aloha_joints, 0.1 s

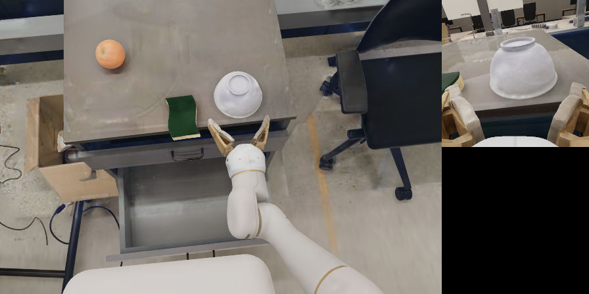R joints -9 -5 47 143 -133 51 -197, 507 -140 26, 99 4 -9, 2 -99 -14, 128. Camera 157 -63 929, 30 -3 -95, -9 -100 0
[-0.152, -0.091, 0.819, 2.489, -2.313, 0.898, -3.436, 0.73]

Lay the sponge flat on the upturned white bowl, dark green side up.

[-0.183, -0.133, 0.921, 2.549, -2.269, 0.958, -3.262, 0.64]
